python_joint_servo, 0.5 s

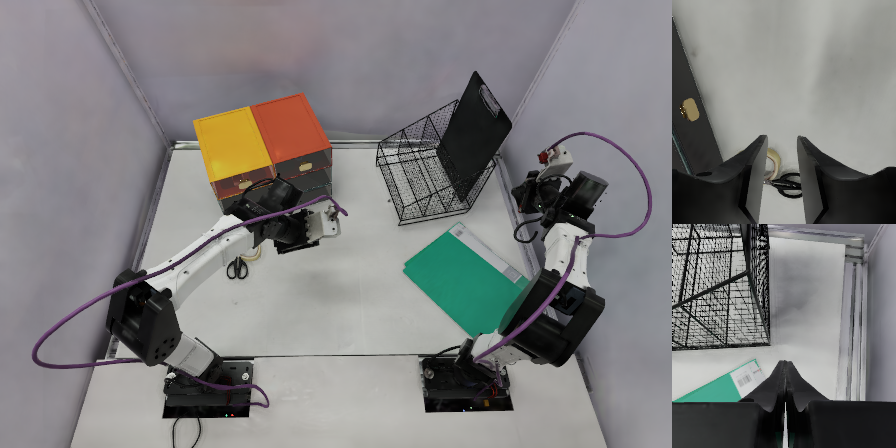R joints -35 85 62 -8 -39 -19, 395 -457 222, 91 15 -38, 15 -99 -2, 0. L joints -36 88 72 -46 10 46, 292 96 161, 29 -41 -86, -96 -15 -25, 23. Camera -162 9 970, 53 -1 -85, -2 -100 0
right.servo_j([-0.605, 1.477, 1.088, -0.144, -0.688, -0.340])
right.gripper.move(0.000)
left.servo_j([-0.624, 1.531, 1.263, -0.802, 0.176, 0.808])
left.gripper.move(0.023)

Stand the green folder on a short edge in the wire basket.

right.servo_j([-0.651, 1.470, 1.166, -0.485, -0.550, -0.657])
left.servo_j([-0.941, 1.318, 0.918, -0.428, -0.055, 0.772])
left.gripper.move(0.024)
